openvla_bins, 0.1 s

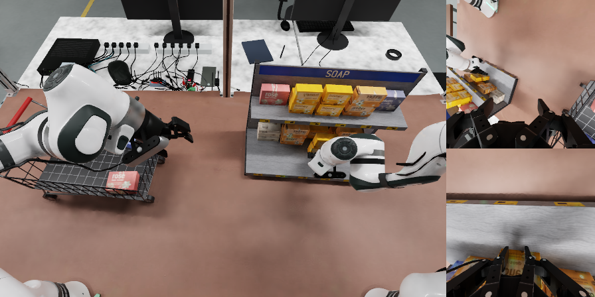R 422 36 1100, 16 11 98, -99 1 16, 35. L -127 -3 736, 48 36 80, -84 45 30, 89. Camera 1011, 0 -54 -84

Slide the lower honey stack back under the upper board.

129 122 132 129 127 128 100 128 128 128 128 128 128 255
